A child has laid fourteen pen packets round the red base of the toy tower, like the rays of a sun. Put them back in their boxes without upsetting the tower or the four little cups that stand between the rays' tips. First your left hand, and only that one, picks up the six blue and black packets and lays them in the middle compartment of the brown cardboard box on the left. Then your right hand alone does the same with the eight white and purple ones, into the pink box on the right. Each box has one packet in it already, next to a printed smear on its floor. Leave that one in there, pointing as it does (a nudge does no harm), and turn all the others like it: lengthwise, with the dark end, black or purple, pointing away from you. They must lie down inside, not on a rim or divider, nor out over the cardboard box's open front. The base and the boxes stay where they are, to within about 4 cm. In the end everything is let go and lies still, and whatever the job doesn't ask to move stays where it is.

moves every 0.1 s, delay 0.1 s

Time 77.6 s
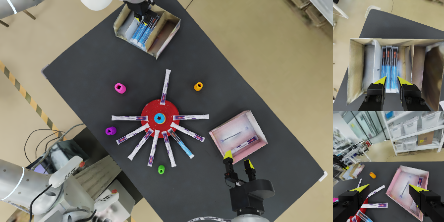C587 R560665222509564577583537459085e507572087 L476691354501600501589500454024e374589290

L514497462500492500507
L513499462500493500507
L514501463501493500509
L514502461501493501505
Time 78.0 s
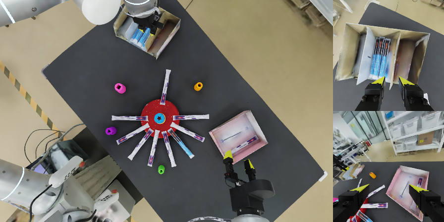C587 R560665222509564577583537459085e507572087 L481689341502600502594499466031e376584285

L515503460501493501500
L515502461501493500500
L514502462501493500500
L514503462501492501500
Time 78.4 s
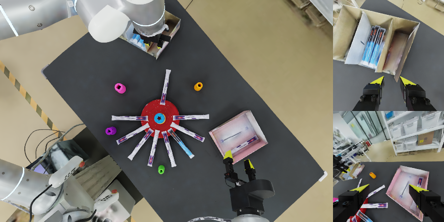C587 R560665222509564577583537459085e507572087 L487689327502600504598499478034e379581279

L514503462501492501500
L515502461501493501500
L515502461501493500500
L515502462501493500500
